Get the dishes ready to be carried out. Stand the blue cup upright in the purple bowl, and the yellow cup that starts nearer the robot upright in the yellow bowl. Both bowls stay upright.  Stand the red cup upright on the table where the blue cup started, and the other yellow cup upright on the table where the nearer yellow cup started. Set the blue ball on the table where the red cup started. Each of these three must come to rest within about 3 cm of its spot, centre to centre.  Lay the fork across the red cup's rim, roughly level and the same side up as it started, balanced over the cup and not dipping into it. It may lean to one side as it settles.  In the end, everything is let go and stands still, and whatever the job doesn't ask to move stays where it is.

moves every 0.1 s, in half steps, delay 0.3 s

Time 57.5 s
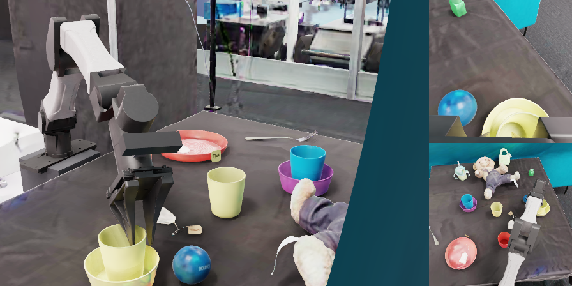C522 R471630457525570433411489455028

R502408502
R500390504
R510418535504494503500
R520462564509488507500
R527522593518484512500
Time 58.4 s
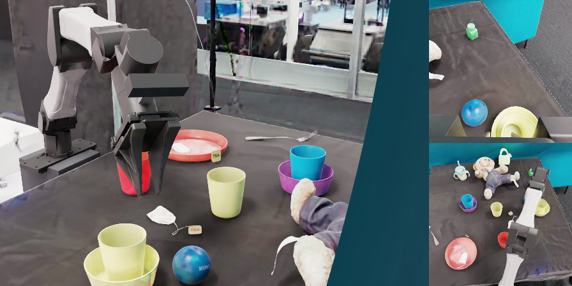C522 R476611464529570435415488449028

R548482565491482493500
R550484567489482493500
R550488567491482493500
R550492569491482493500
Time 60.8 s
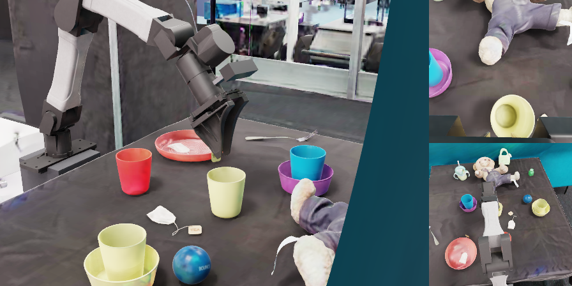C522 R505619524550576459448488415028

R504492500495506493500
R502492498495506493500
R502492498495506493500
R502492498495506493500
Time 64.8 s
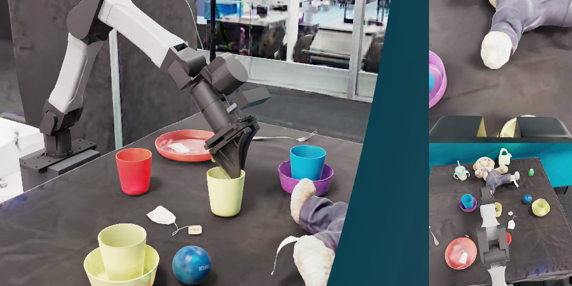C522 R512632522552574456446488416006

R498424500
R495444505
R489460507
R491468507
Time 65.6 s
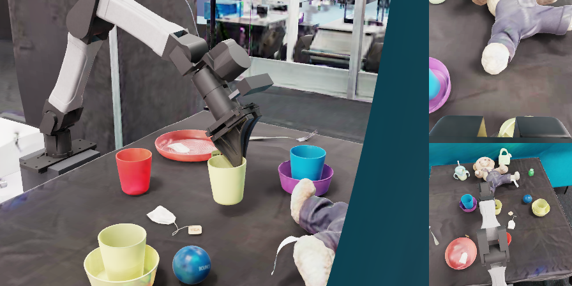C522 R512625521551575457447488416005

R502482500
hold
R500510502
R500512500
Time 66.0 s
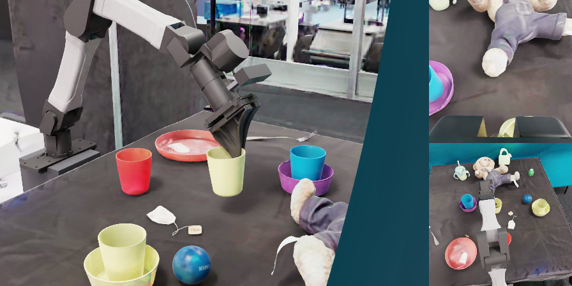C522 R513619521553572456446488416005

R500512500
R500510500
R500510500
R500510500
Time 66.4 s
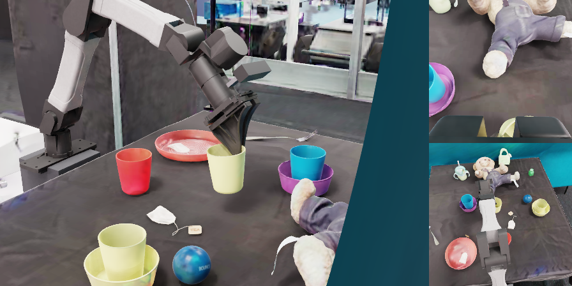C522 R512619522553573456447488416005

R500510500
R500510500
R500510500
R500508500
R500510500
R500508500
R500508500
R500508500
R500508500
R480508488500504502495
R459508479500510502495
R438506469500516502495
R421500459500520500495
R420476455495522495495
R426454454491522489495
R432446456488520485495
R434448455488520485495
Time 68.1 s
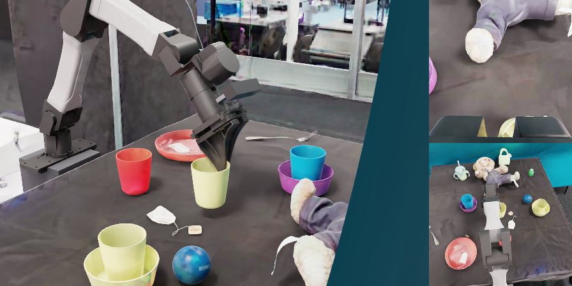C522 R501627517544578456441488420005

R432456454488522487495
R432462452491522489495
R430464454491522489495
R430462454489522489495
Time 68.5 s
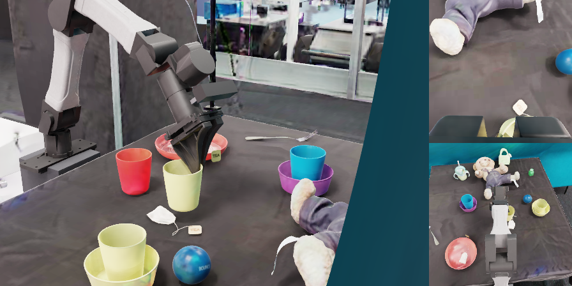C522 R489625511540577451433488427005

R428462456489520489495
R432460456489520489495
R432462456487520490495
R432464456487520491495
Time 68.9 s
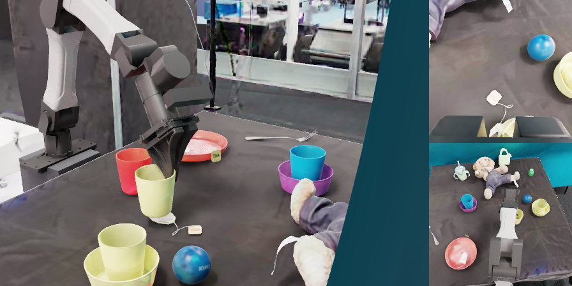C522 R477625504534578447425488434005

R454466469487514491495
R462476472487512491495
R469484476487510491495
R471486479489508493495
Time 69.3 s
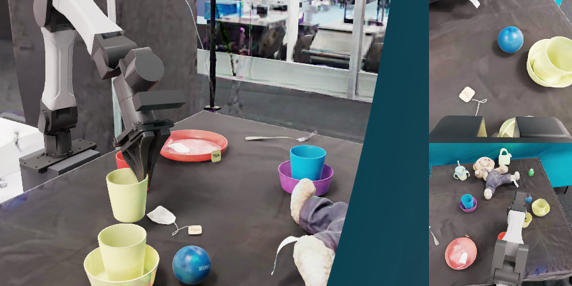C522 R465625498528577443418488443005

R482490480487506493495
R494490485487504491495
R503496490487502491495
R503496492487502493495
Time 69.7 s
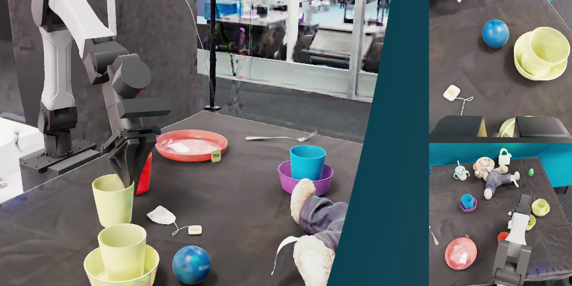C522 R461627496526578442416488447005

R505490489487500493495
R505490487489500493495
R505492487489502493495
R505498489489502495495
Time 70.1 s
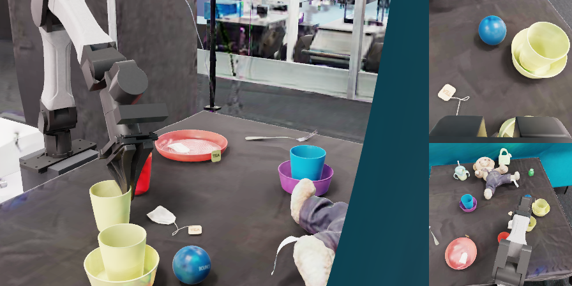C522 R460630496526577442416488447005

R501504494491502495495
R501502494494500497495
R501498492494500497495
R503494492492500497495
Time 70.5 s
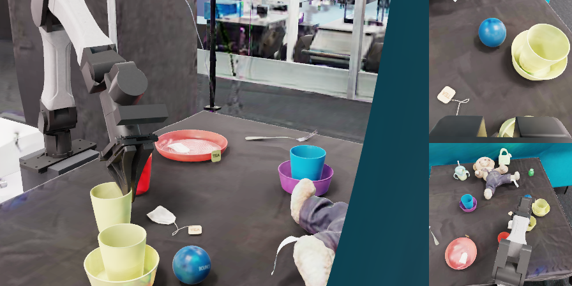C522 R461631496527576440416488447005

R503494492494502497495
R501494494494502497495
R501496494494502497495
R502496496494500497523
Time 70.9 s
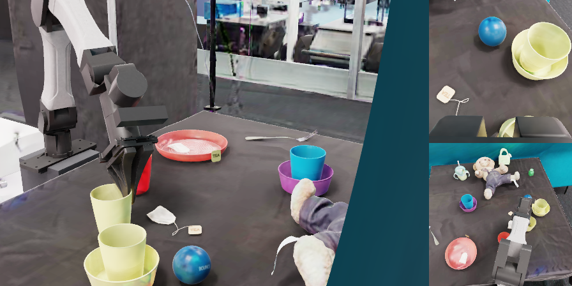C522 R461631496527575440416488447005

R500494496496500498523
R500492498498500498520
R500492500
R500492500
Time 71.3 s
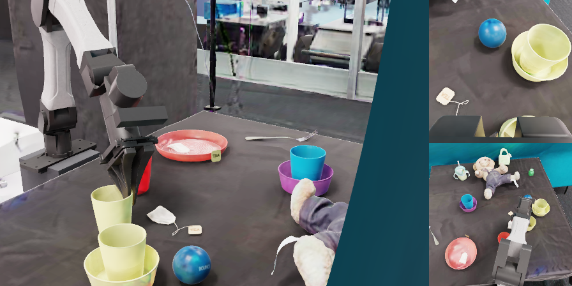C522 R461632495528574439416488448028

R500492500
R500492500
R498494500
R500492500
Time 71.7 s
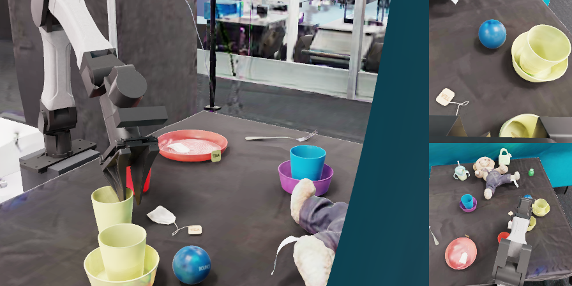C522 R461632495528574439416488448028

R500492500
R498494500
R500494500
R498496500
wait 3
R498476500
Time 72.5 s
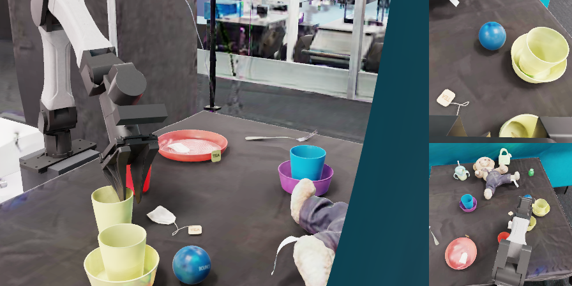C522 R461631495528573438416488448028

R498452500
R503418496
R509392491
R520414483494512497514
R528450483492524497514
R536500480492534497522
R551526472492540497513
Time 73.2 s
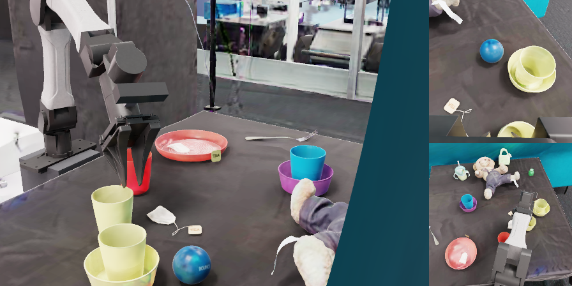C522 R464615491530569435415489449034

R559542455489544495522
R563546440485548492512
R563540434478550488511
R564530432474550485500
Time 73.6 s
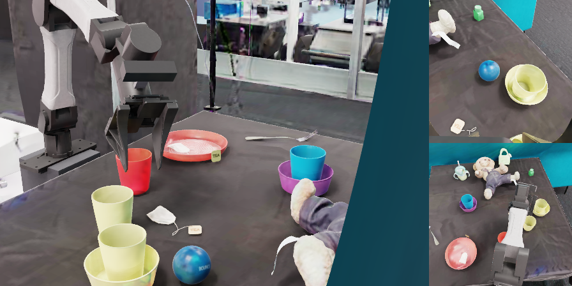C522 R471613489522565427408488462063

R567528434472548483500
R565530436474546485500
R547528452480536488500
R539530459483532490500
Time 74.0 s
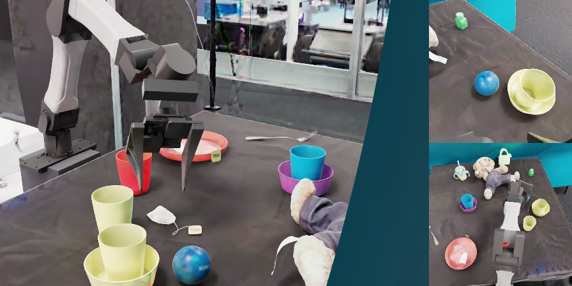C522 R480619481508558419402490483072

R532532466483528492500
R536532465485526492500
R537538473487522493500
R528534483492516497500
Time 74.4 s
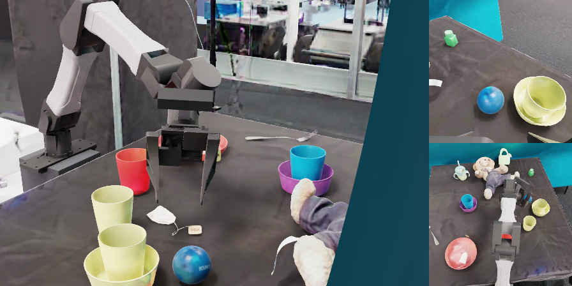C522 R486620475498550414400494498072

R522534485494514499500
R520532485494514499500
R522536485494512499500
R521544491496512500500
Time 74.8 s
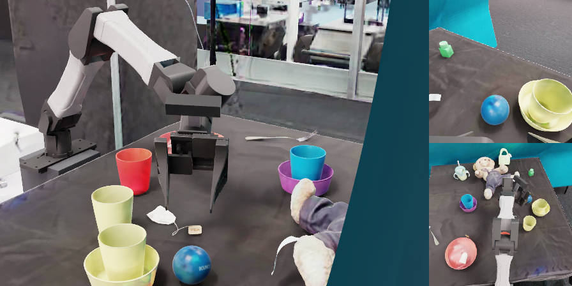C522 R489622472493546412400497506072

R523548493498512502500
R523546491498512500500
R518544496498508502500
R506544503503506506500
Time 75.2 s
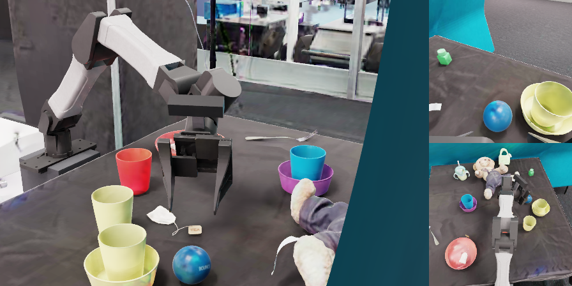C522 R491622469490543410401500511072

R505544505503504508500
R507544505503504508500
R507546505505504507500
R507546505505502507500
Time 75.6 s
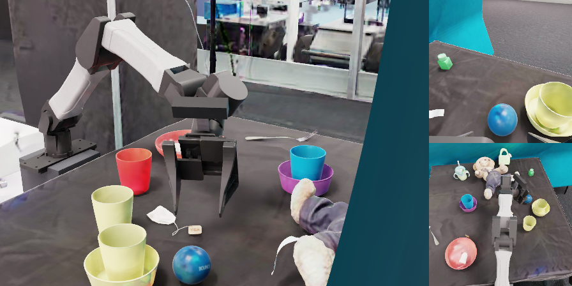C522 R493622468488541410401502513072

R505542507505502505500
R501528506505500505500
R498512502
hold
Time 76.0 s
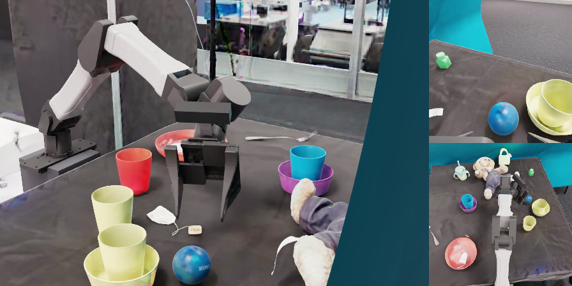C522 R494626468487542410401500514072

hold
hold
R498514480
R498528464
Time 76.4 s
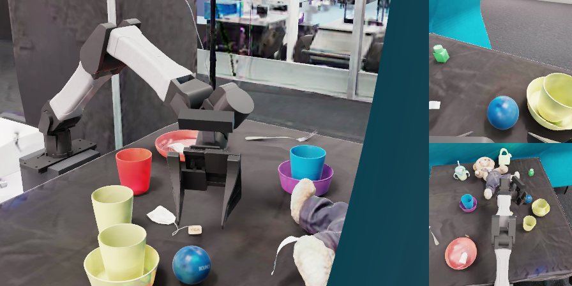C522 R494627469486543411401498514072

R498542448
R493548438
R492542434
R499530438497494494500
R510516444495492493500
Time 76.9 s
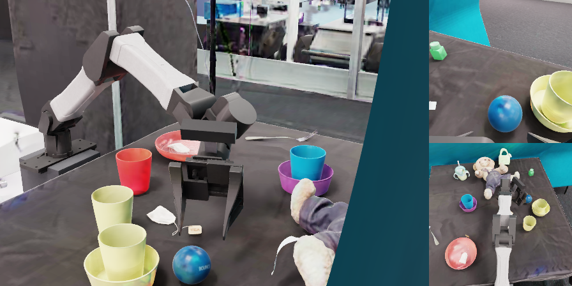C522 R493634465484544411401496516072

R516508452493492491500
R519504457493492491500
R515504460493492491500
R512500468495492493500
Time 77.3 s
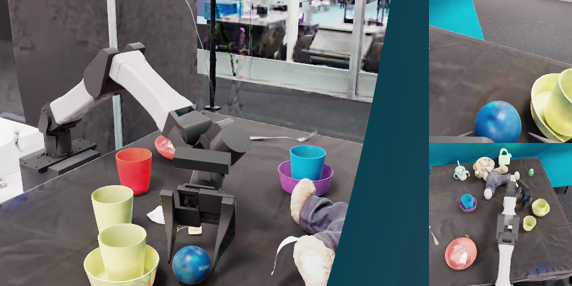C522 R490641458482544412402494517072

R509494475495492493500
R512488478495494493500
R514488482495494493500
R514488482495494493500
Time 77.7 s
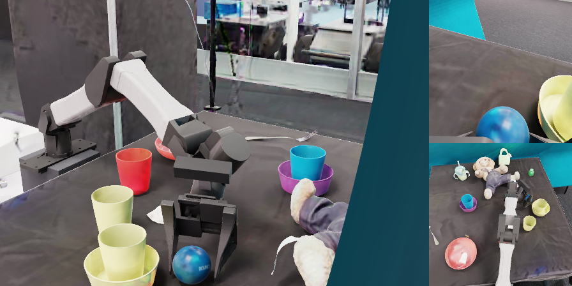C522 R491644455483544412402495517072

R512490484495494493500
R509494487495494495500
R507494489498496496500
R503498494498498498460
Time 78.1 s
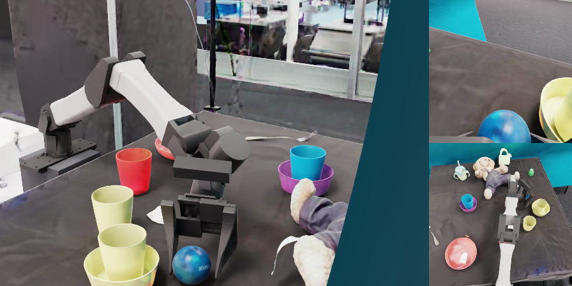C522 R492643454484544411401497516072

R502502500500498500460
R502502502500500500460
R500502502500500500460
R498502502500500500460
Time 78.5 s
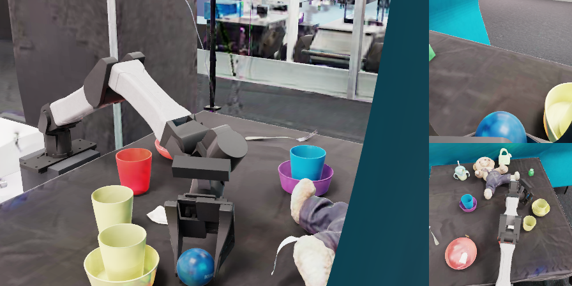C522 R492642452487543410401499514052

R498502502500500500460
R500488502
R504476503
R506462503
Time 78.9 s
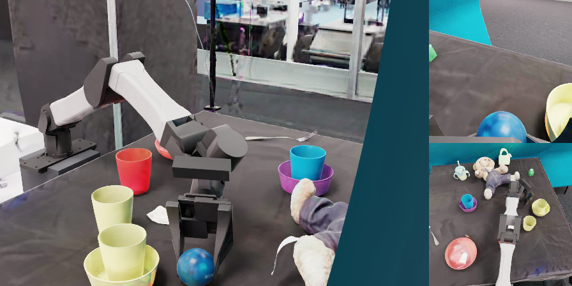C522 R493642452487542410401499514052

R509448505
R505460505
R497482510505502505490
R493500513507502507490
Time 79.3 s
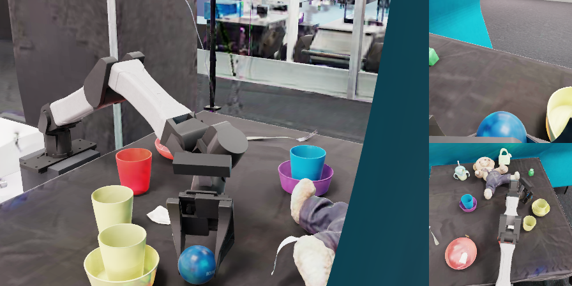C522 R494637451488541410401501514052

R492508515509502509490
R493504513507502507490
R495502511505502505490
R495500511504502503490
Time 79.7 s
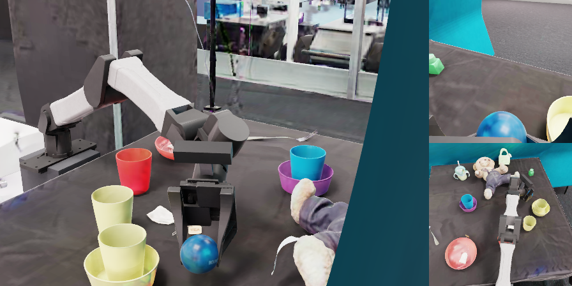C522 R494635451488541409401501514052

R497498508
R499496506
R502492502
R502492500
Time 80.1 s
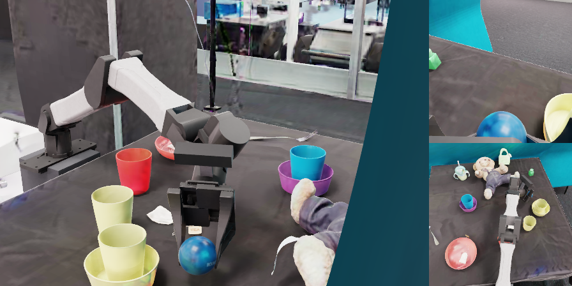C522 R493636452487543411401498514052

R500492498
R498496498
hold
hold
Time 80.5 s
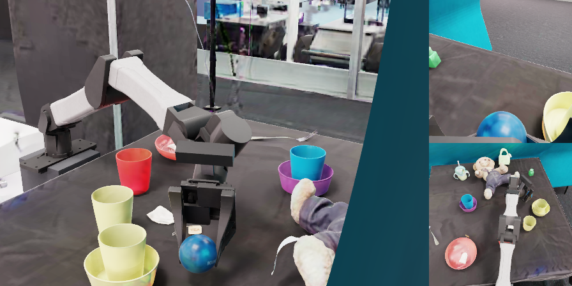C522 R494635452487543411401498514052

R507500521498490500490
R515500544500478500490
R526492569498466500490
R549452571493456491490
R560444578493450489490
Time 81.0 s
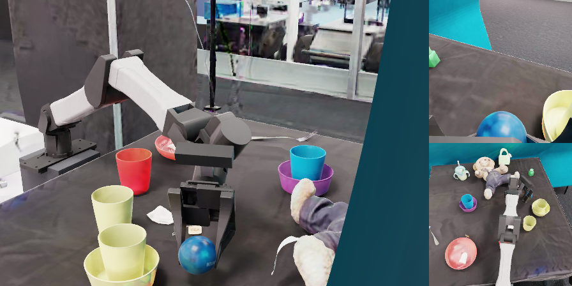C522 R491641456485546412401494513052

R565444575490448485490
R565442573490448485490
R561442573490448485490
R561442573490448485490
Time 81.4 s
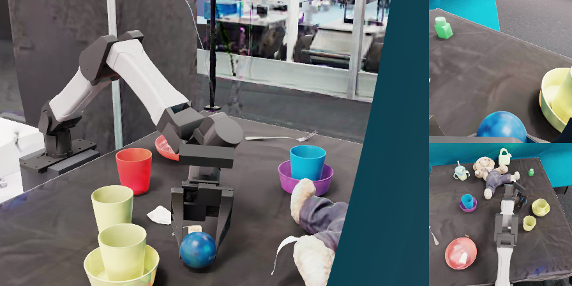C522 R495642470501548412400493495052

R559442574488448485490
R550442548488460485490
R546442545488460485490
R541444539490460485490
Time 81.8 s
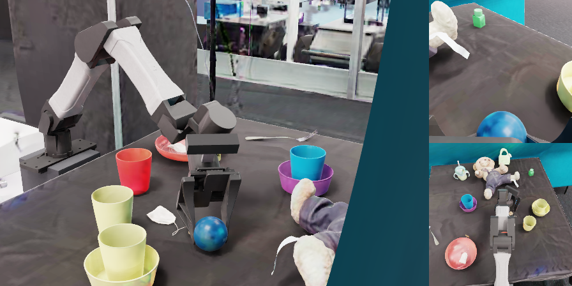C522 R500642483520549415404495474052

R533446538490462487490
R534456528490470487490
R530466519490478487490
R526476513491484489490
